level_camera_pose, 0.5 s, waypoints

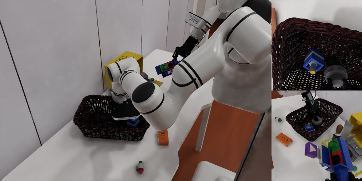R 186 545 979, -57 77 -30, -55 -9 83, 28. L -68 648 768, -8 87 49, -99 -1 -14, 27. Camera 731, 0 58 81, 100 0 0
R547636495443577470445491583028 L483662442492587549401499486027

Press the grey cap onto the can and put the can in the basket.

R547636495443577470445491583000 L483662442492587549401499485044
